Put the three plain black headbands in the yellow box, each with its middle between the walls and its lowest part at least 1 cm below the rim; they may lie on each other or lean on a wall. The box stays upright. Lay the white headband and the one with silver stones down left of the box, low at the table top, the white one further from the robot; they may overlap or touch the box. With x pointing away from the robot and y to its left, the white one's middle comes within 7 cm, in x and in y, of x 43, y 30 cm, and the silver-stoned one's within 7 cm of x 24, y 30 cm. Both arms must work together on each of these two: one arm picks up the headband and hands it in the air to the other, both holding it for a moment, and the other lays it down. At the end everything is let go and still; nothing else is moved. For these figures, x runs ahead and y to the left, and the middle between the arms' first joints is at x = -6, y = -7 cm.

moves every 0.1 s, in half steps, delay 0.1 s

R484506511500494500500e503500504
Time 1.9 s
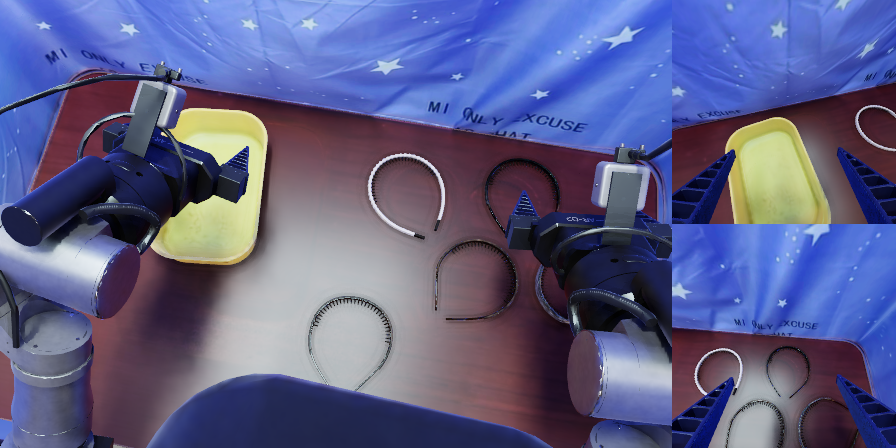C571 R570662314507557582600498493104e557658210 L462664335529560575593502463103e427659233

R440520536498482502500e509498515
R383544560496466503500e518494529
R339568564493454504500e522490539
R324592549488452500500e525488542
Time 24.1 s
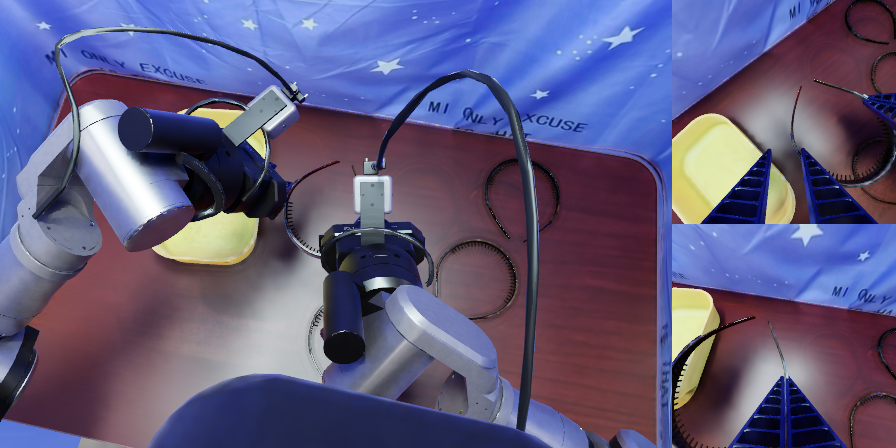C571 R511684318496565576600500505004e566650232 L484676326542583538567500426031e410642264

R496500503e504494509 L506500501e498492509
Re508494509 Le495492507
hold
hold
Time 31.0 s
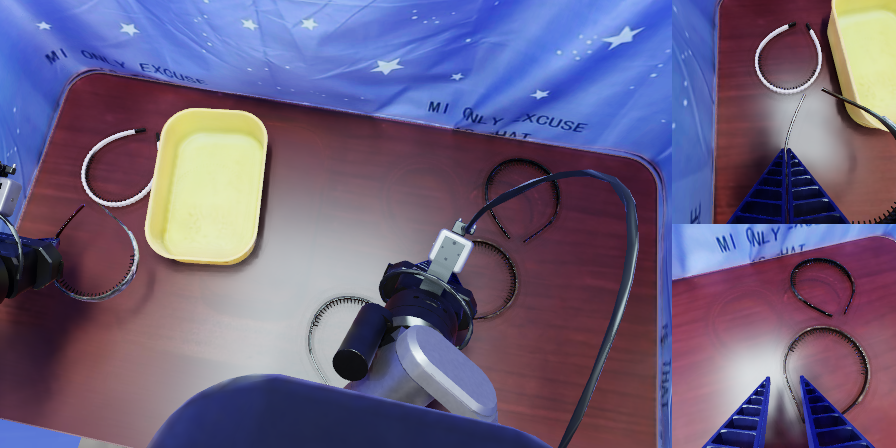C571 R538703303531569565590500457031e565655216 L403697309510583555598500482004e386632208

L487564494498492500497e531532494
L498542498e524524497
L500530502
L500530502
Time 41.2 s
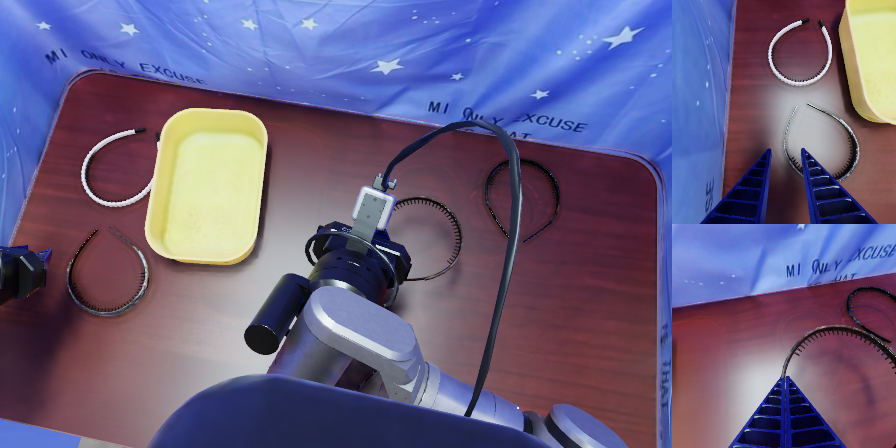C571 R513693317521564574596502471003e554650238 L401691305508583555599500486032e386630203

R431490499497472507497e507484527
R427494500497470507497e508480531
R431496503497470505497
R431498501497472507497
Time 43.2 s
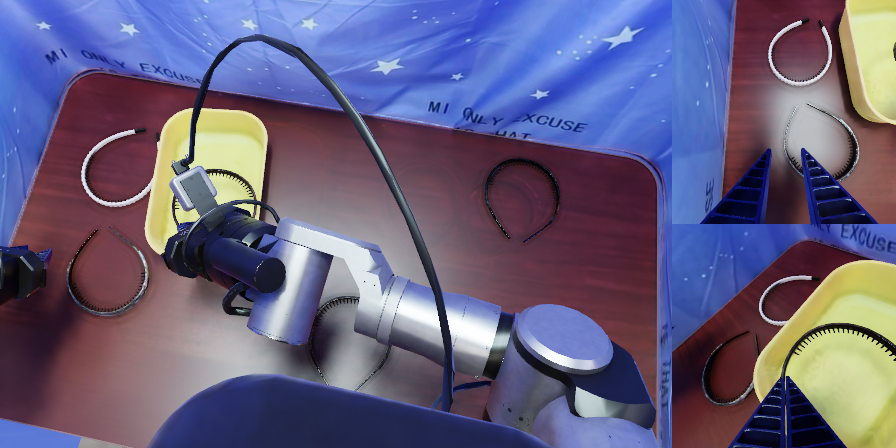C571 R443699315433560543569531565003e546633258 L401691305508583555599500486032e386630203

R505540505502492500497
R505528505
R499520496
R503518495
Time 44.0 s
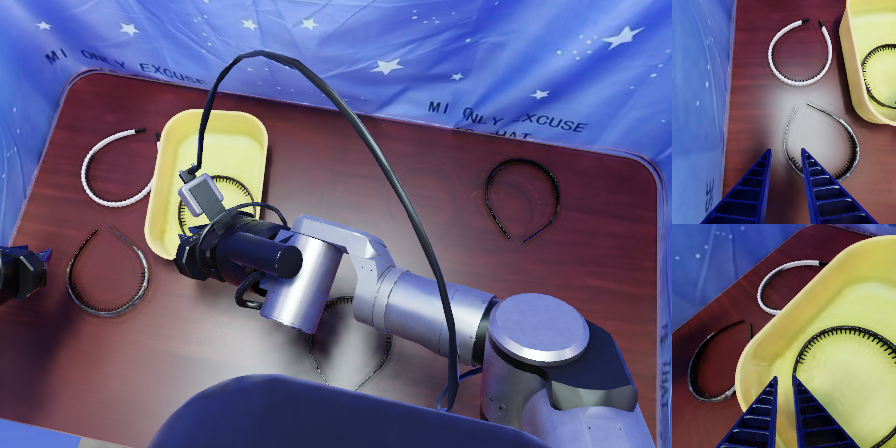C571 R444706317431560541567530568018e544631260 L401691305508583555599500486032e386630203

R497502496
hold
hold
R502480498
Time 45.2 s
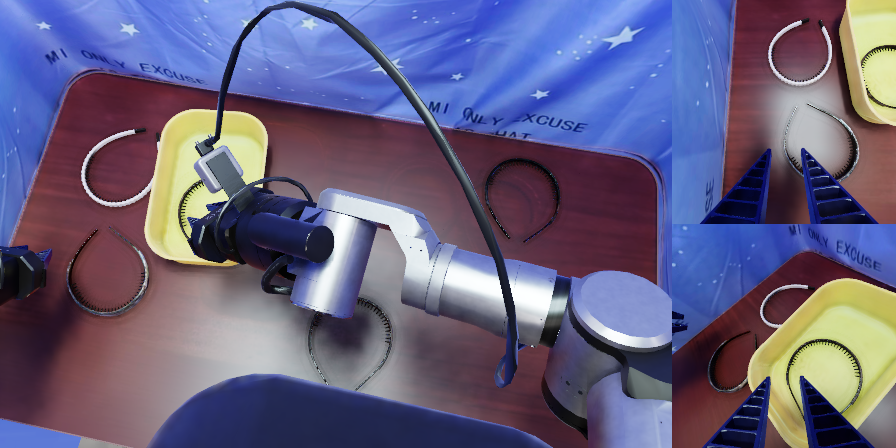C571 R453689318431560541567531568031e557624263 L401691305508583555599500486032e386630203

hold
hold
R507500503e506504497
R523498514501508504500e517518484
R552496535503520506500e534536467
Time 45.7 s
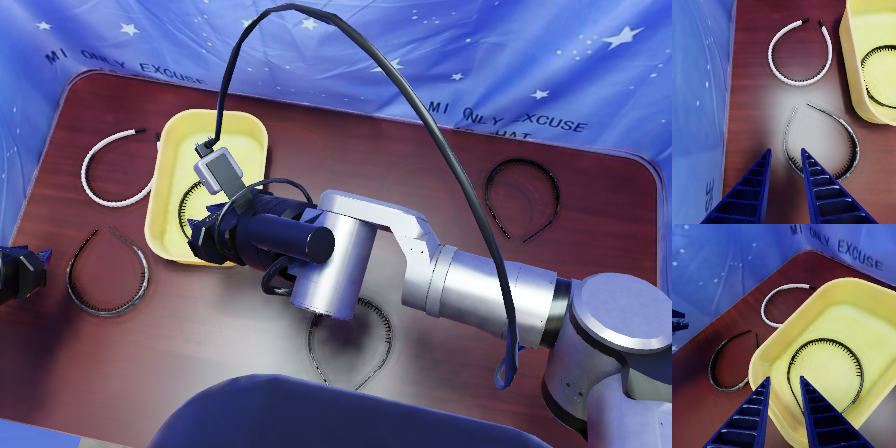C571 R454689319431559542568531567031e560627261 L401691305508583555599500486032e386630203

R589500550503530506500e547552448
R628506560505538503500e558560430
R676518567507546496500e563560414
R720528561508552490500e562558400
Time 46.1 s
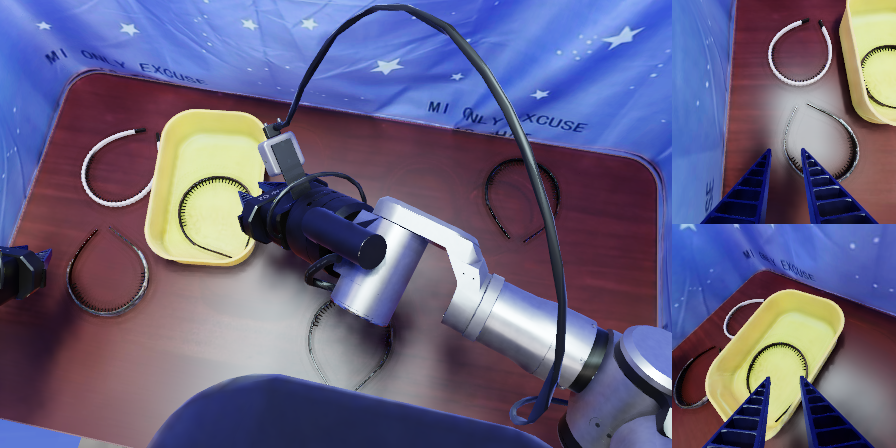C571 R480691331445556561583528549031e569636248 L401691305508583555599500486032e386630203

R757536541507556482500e560550388
R774538516504558477500e553538388
R767534490503554473500e544524393
R741524471503546473500e536514405
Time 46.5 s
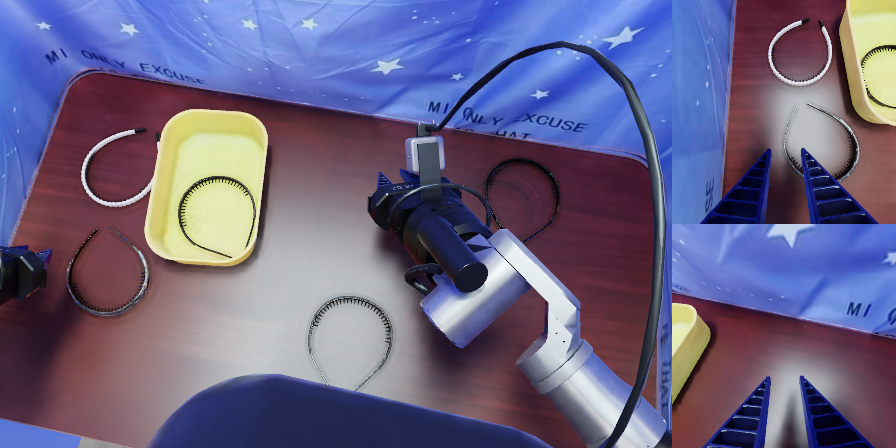C571 R534698336483559579599511513031e580645228 L401691305508583555599500486032e386630203

R688516463500534478500e526506426
R615506473499520486500e515502454
R545500489501508494500e507500482
R510498498
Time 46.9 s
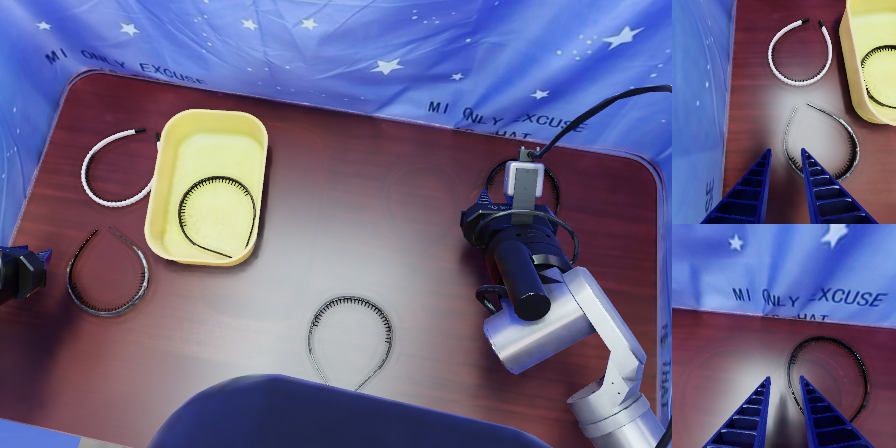C571 R560700331503560580600500497031e584646217 L401691305508583555599500486032e386630203

hold
hold
hold
R501520506500502500500
R501542514
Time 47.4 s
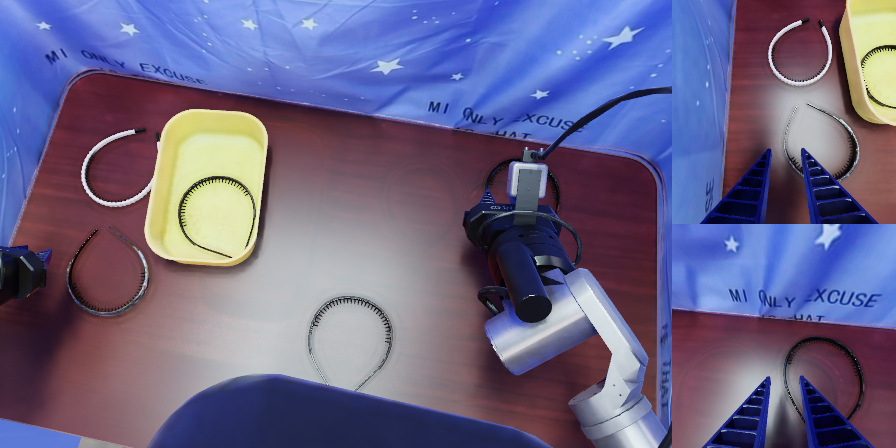C571 R561701331503559581600500496031e583647217 L401691305508583555599500486032e386630203

R498556519498504500500
R500558522
R498550521
R503542518
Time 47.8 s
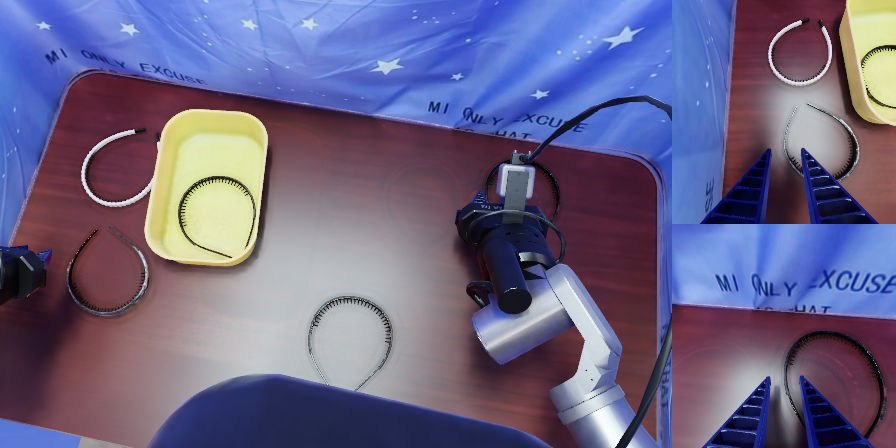C571 R560712335505560580600500494031e578649220 L401691305508583555599500486032e386630203

R501528514
R500520510
R500514508500500502487
R499510506500500502487
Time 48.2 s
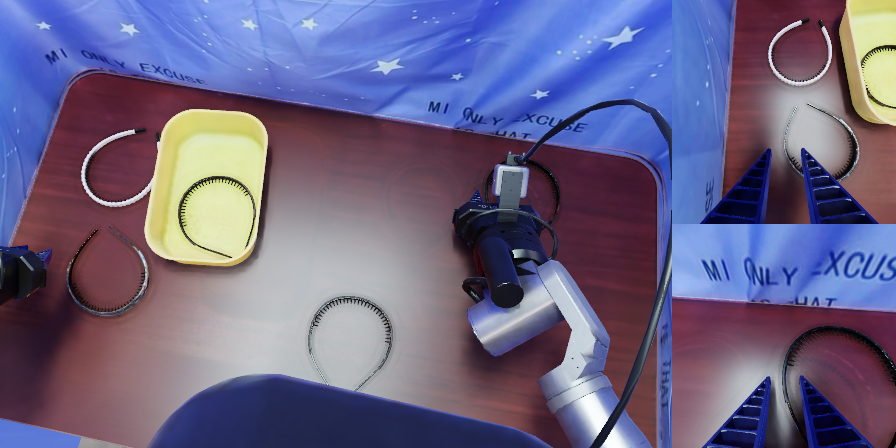C571 R561717337505560580600500494027e575649223 L401691305508583555599500486032e386630203

R499504504500500500474
R496500503500500500480
R498500502500500500492
hold
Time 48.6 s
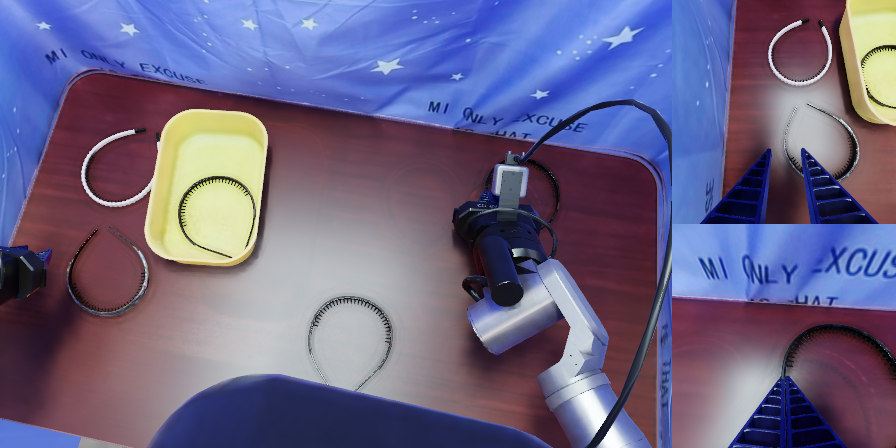C571 R561717338505560580600500494004e575649224 L401691305508583555599500486032e386630203

hold
hold
R498480500
R496458499
R475436497
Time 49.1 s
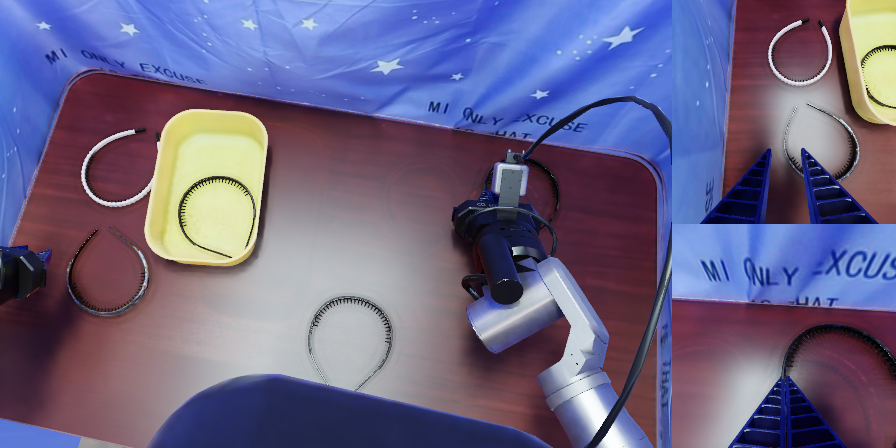C571 R560714338505560580600500494004e575649223 L401691305508583555599500486032e386630203

R456428492
R446438492
R447452492
R468478494
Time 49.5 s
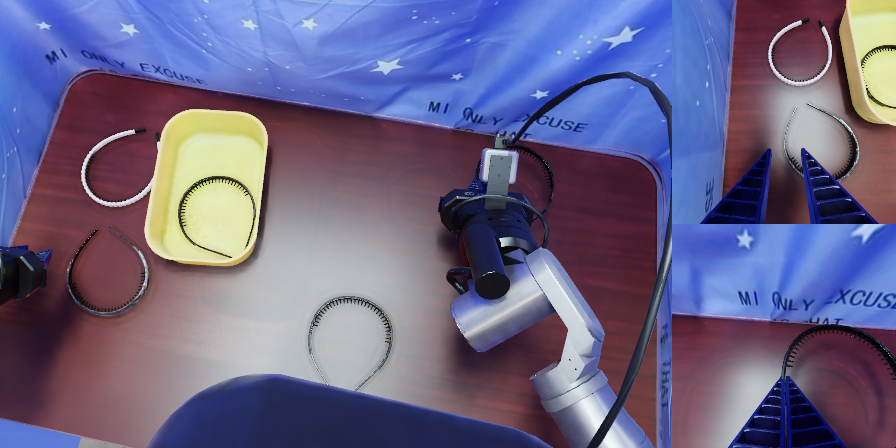C571 R551702336505560580600500494004e576649223 L401691305508583555599500486032e386630203

R489492498
hold
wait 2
R485482495
R468464492500498500497
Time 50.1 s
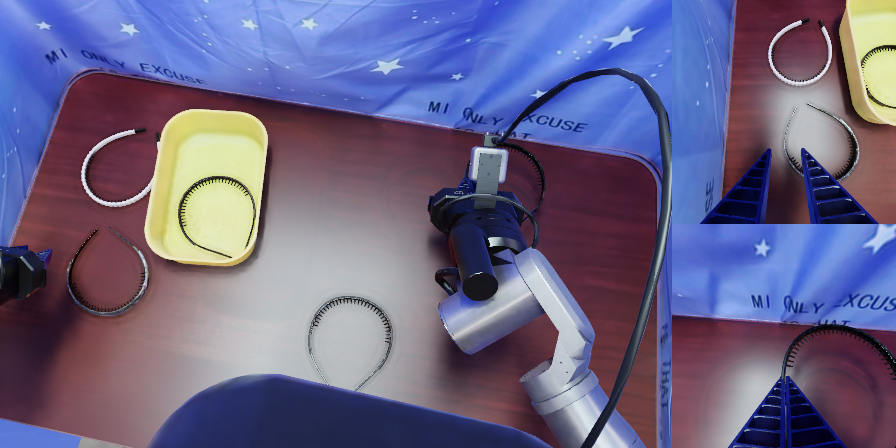C571 R549700335505560580600500494004e574650223 L401691305508583555599500486032e386630203

R444460493500494502497
R435464492500492502497
R429474490500490502497
R429482490500490500497
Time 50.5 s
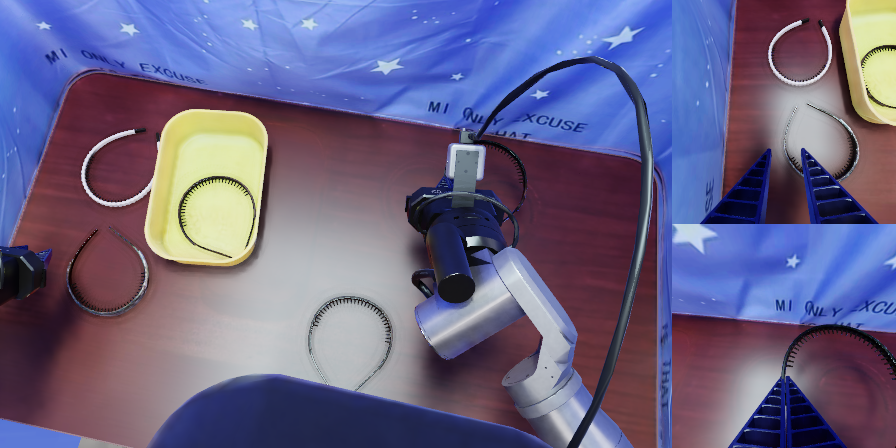C571 R537693333501560580600501498004e571651225 L401691305508583555599500486032e386630203

R428492488498490500497
R426494488498490502497
R428496488498490502497
R428496488498488502497
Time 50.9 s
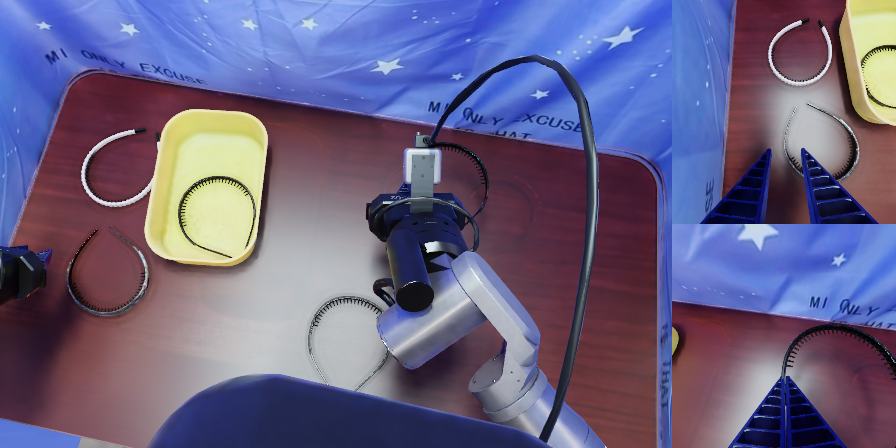C571 R522693330495562578600502505004e566652227 L401691305508583555599500486032e386630203

R429498490498488502497
R429498490498486502497e490494524
R428500488498484502497e495490527
R432500487498484500497
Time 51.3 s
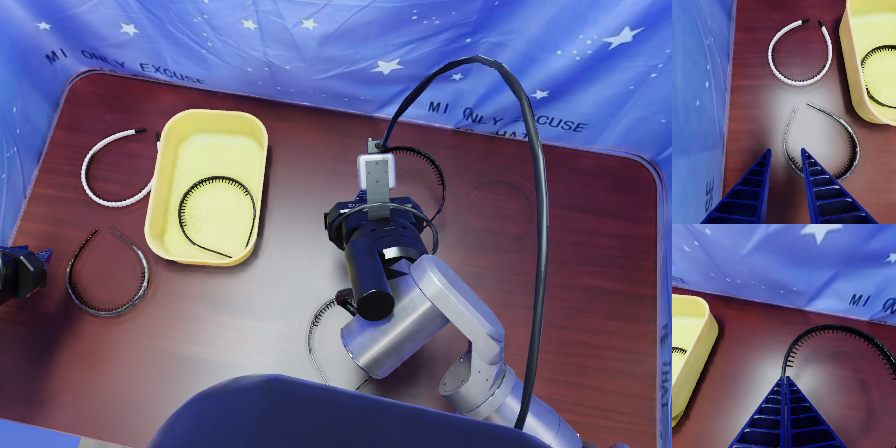C571 R508692328486562577599505514004e562652230 L401691305508583555599500486032e386630203

R430500487498484502497
R426498488497482505497
R428500488497480505497e498486531
R428498488497478505497e503482534
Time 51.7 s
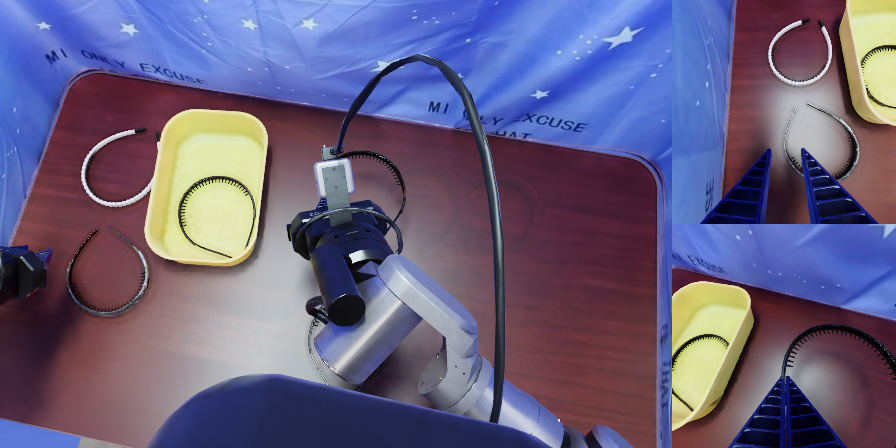C571 R492692325474564573596509526004e560651234 L401691305508583555599500486032e386630203

R433500489499476504497
R433500489499476506497
R430500487498476509497
R430498487498476509497e499476537
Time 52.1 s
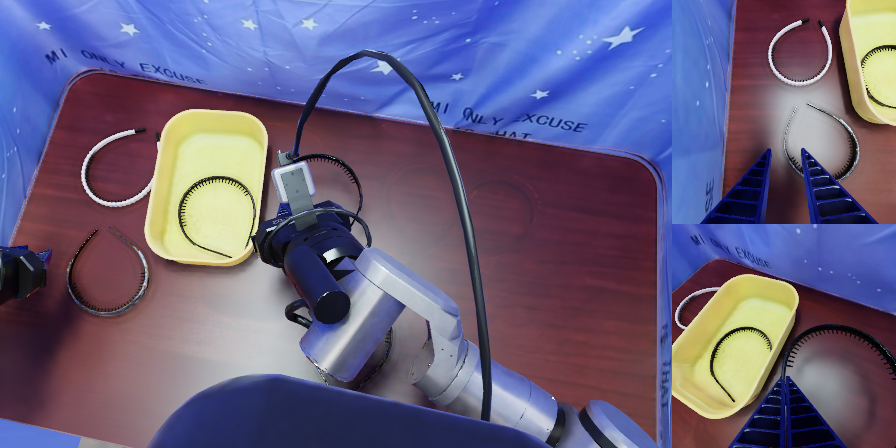C571 R478692322459563566589514542004e559647240 L401691305508583555599500486032e386630203

R431498489497476507497e498472543
R435500490497474507497
R433500489498474509497
R433500489500476508497
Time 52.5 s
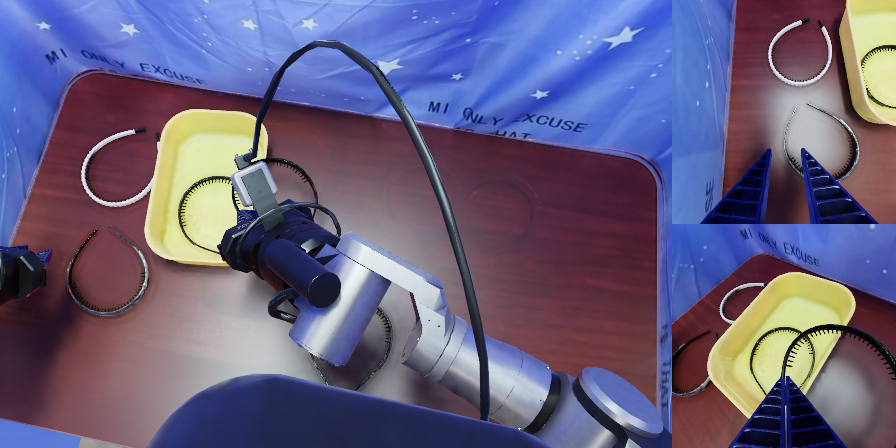C571 R463692319443561555579521558004e557643247 L401691305508583555599500486032e386630203

R431502489500476508497
R433506489498476509497e477470539
R439520492498478509497e475468540
R444532493500476508497
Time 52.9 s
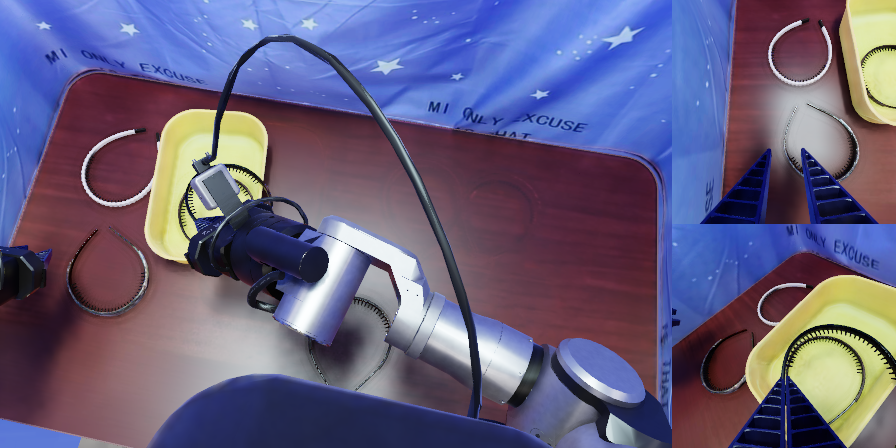C571 R449693316430557543566528570004e553639253 L401691305508583555599500486032e386630203

R464544495500480508497
R486548503501486506497
R501544506
R504530507
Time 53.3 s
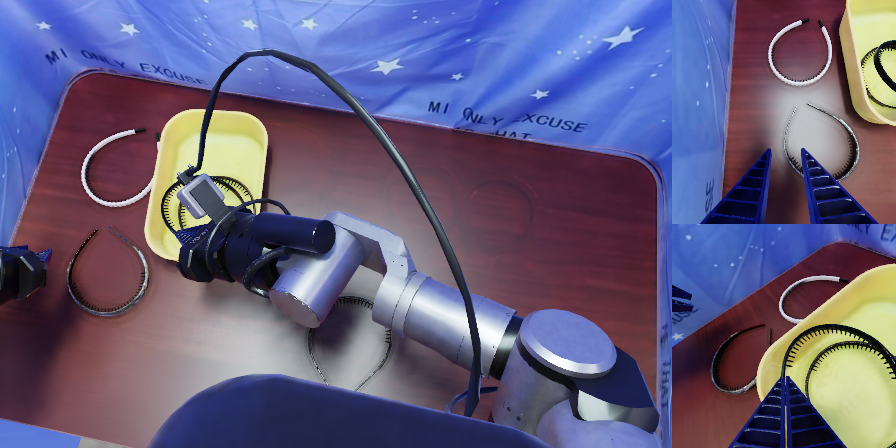C571 R444702314423554534556531577004e548634257 L401691305508583555599500486032e386630203

R503518504e491492508
R500514502e493490507
R500506502502500498517
R500502502500500498517
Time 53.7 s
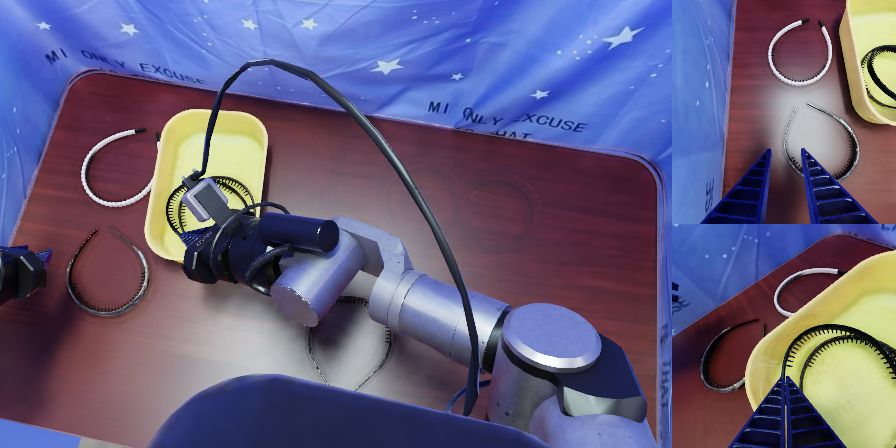C571 R444705315424554535557531576006e546633258 L401691305508583555599500486032e386630203

R498498500500500500513
hold
hold
hold
